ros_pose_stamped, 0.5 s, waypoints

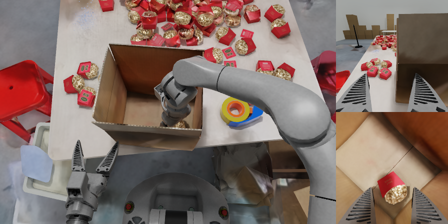R 470 22 67, 3 4 -100, 65 -76 -1, 101. L 345 270 193, 94 2 -35, 2 -100 -1, 119. Camera 168 11 979, 36 4 -93, 4 -100 -2
right_pose: {position: {x: 0.4700, y: 0.0222, z: 0.0667}, orientation: {x: -0.937, y: -0.349, z: -0.021, w: 0.011}}
right_gripper: {position: 0.1009}
left_pose: {position: {x: 0.3454, y: 0.2698, z: 0.1933}, orientation: {x: -0.821, y: -0.004, z: -0.571, w: 0.010}}
left_gripper: {position: 0.1192}

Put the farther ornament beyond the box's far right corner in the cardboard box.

right_pose: {position: {x: 0.5069, y: 0.0445, z: 0.2676}, orientation: {x: -0.939, y: -0.319, z: -0.120, w: 0.039}}
right_gripper: {position: 0.1020}
